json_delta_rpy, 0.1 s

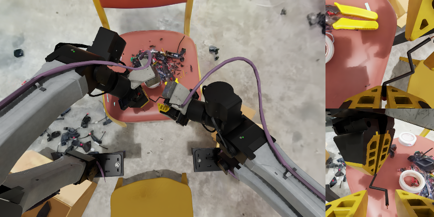R 193 -23 141, 42 79 -45, 89 -45 5, 29. L 205 34 118, -13 -58 -81, -86 -33 38, 4. Camera 76 -4 607, 19 -3 -98, -5 -100 2

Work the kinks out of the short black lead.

{"left": {"grip": 0.00}}
